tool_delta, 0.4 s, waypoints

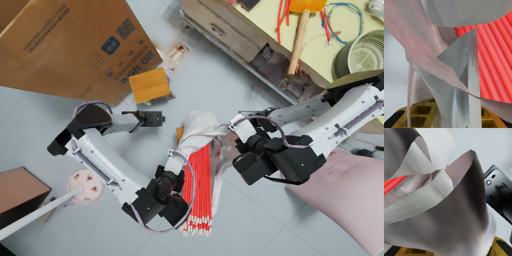R 157 547 -65, -15 98 12, 75 3 66, 13. L -95 562 -201, 9 100 -1, 95 -9 -31, 13. Camera 1176, -5 100 -6, 100 5 0

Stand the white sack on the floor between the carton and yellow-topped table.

R544518504499501500487 L536472493500500499487
